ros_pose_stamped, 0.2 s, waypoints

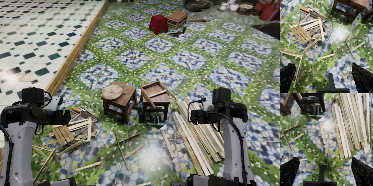R 273 -350 581, 41 2 -91, 0 -100 -2, 87. L 278 356 599, 47 1 -88, -2 -100 -2, 94. Camera -86 -13 1187, 67 -4 -74, -3 -100 2
right_pose: {position: {x: 0.2730, y: -0.3504, z: 0.5814}, orientation: {x: -0.978, y: 0.002, z: -0.210, w: 0.011}}
right_gripper: {position: 0.0866}
left_pose: {position: {x: 0.2783, y: 0.3557, z: 0.5994}, orientation: {x: -0.970, y: 0.010, z: -0.242, w: 0.006}}
left_gripper: {position: 0.0940}

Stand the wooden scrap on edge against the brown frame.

right_pose: {position: {x: 0.2856, y: -0.3465, z: 0.5434}, orientation: {x: -0.983, y: -0.017, z: -0.183, w: 0.006}}
right_gripper: {position: 0.0843}
